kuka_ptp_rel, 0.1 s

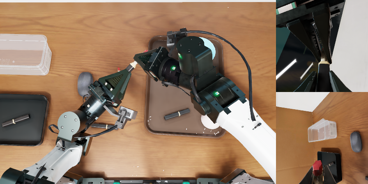R joints 35 80 70 -16 -19 69, 332 39 312, 51 74 -43, -7 -46 -89, 9. L joints -19 73 14 79 28 76, 294 74 296, 65 -70 30, 17 -25 -95, 14. Camera 26 42 908, 34 0 -94, 0 -100 0

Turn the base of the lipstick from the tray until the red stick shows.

R: PTP_REL {A1 -0.07, A2 -0.29, A3 -0.40, A4 -0.01, A5 -0.02, A6 -0.12}
R: GRIP(30.5)
L: PTP_REL {A1 -0.07, A2 -0.01, A3 0.00, A4 -0.01, A5 0.10, A6 -12.35}
L: GRIP(0.0)
